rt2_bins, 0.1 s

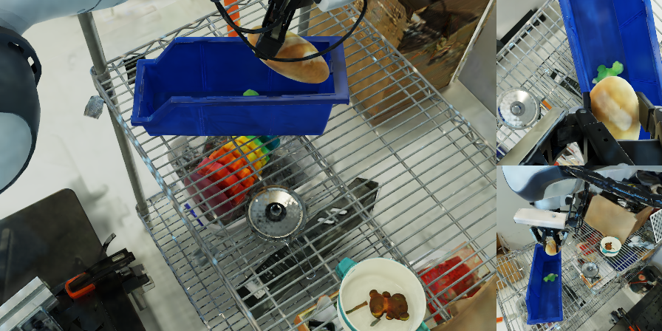R 661 282 246, -17 19 -97, 65 76 3, 46. Camera 341 -244 931, 24 44 -86, 88 -48 0

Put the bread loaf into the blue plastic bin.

0 118 142 127 131 134 136 238
